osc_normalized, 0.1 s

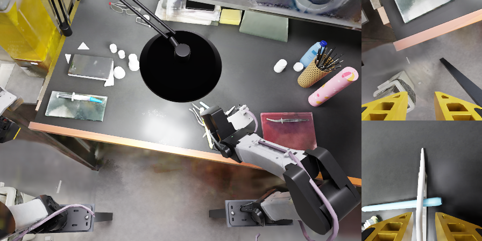R 301 -217 37, 61 -22 -76, -68 -64 -36, 19. L 239 415 168, 22 -14 -97, -51 -86 1, 24. Camera 1 -1 873, 34 -7 -94, -3 -100 7

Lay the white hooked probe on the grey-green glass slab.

[0.004, 0.005, -0.020, -0.002, 0.008, -0.002, 0.61, 0.000, 0.000, 0.000, 0.000, 0.000, 0.000, 0.51]
